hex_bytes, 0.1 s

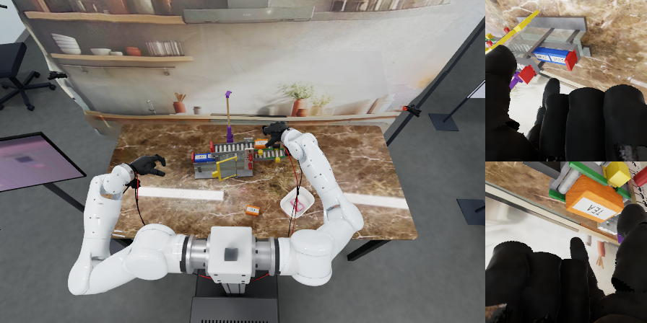R 126 995 735, -60 80 -1, 5 2 -100, 47, tips -4 -111 212, 7 -176 199, -24 -127 100, -12 -128 91, 9 -120 81. L -351 1003 572, 82 57 -4, -16 30 94, 45, tips -34 116 205, -20 167 199, -28 125 101, -16 123 93, 2 118 87. Camera 1264, 0 85 53, 100 0 0

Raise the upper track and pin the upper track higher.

88A7E979E7F572D7F1A238297D87F381F82F7EA8008008008008008008008008007D07EF8837E88908BB86A800800800800800800800800800800800800800800800
